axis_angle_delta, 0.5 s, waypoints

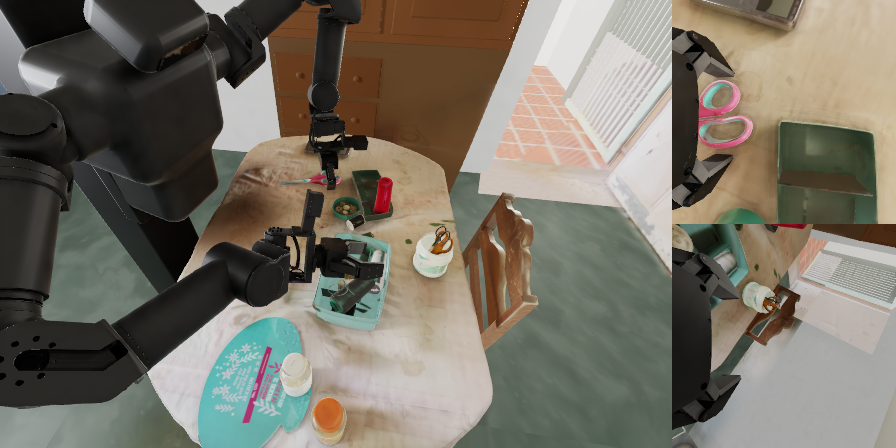R 482 -22 179, 87 46 -18, 48 -72 50, 107. L 196 378 -12, -1 0 -100, 54 -84 0, 106. Camera 543 -421 695, -25 64 -73, 93 38 1

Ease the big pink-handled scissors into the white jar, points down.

right position: 0.0 0.0 0.0; rotation: -0.31 0.93 0.18 0.1; gripper: 10.7
left position: 0.1 0.1 0.8; rotation: 0.08 -0.03 1.00 0.4; gripper: 9.3
